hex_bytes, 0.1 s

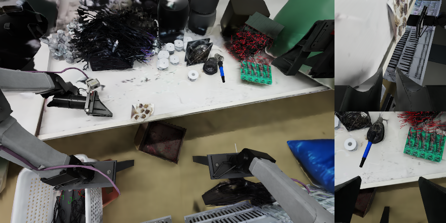R 340 244 233, -3 53 85, 100 0 4, 87. L -247 515 171, 92 39 4, 39 -92 -10, 19. Camera 551, 2 94 33, 100 -2 0

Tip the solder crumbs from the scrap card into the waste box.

8008008008008008000007E57F287B7D17FC78CC9A
